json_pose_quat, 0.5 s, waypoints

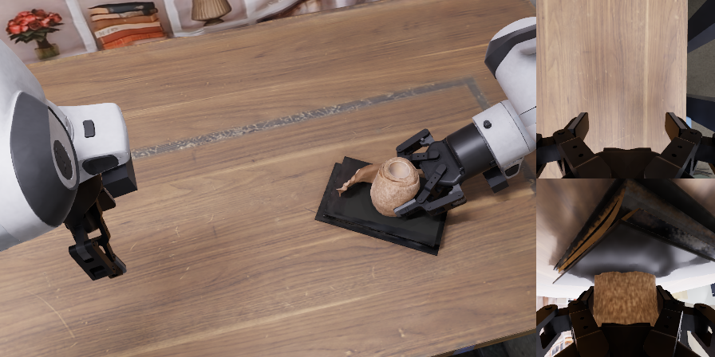R 546 -280 49, 0 87 -49, -100 0 0, 62. L 469 142 231, 1 -21 -98, -100 1 -1, 85. Camera 48 68 888, 56 -16 -81, -27 -96 0
{"right": {"position": [0.546, -0.280, 0.049], "rotation": [0.356, -0.610, 0.611, 0.356], "gripper": 0.062}, "left": {"position": [0.469, 0.142, 0.231], "rotation": [0.072, 0.701, -0.706, 0.078], "gripper": 0.085}}

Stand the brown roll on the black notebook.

{"right": {"position": [0.547, -0.281, 0.047], "rotation": [0.354, -0.612, 0.612, 0.354], "gripper": 0.085}, "left": {"rotation": [0.073, 0.701, -0.705, 0.077]}}
